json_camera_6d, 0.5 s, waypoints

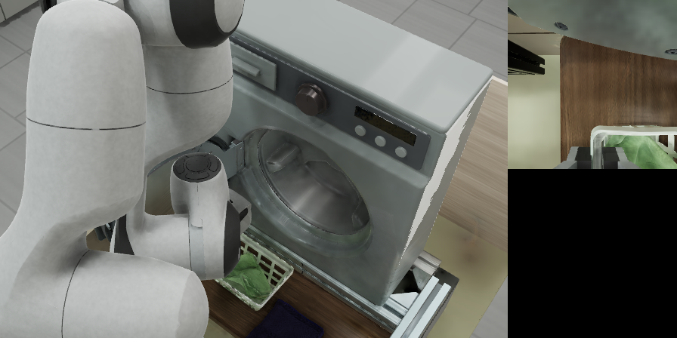R -82 176 1119, 0 64 77, 63 -60 49, 7. Camera 1041, 0 -64 -77
{"arm": {"position": [-0.082, 0.176, 1.119], "rotation": [-0.775, -0.489, 0.401, 0.632, -0.597, 0.494], "gripper": 0.007}}

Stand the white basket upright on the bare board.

{"arm": {"position": [-0.082, 0.177, 1.119], "rotation": [-0.781, -0.480, 0.399, 0.624, -0.599, 0.502], "gripper": 0.000}}
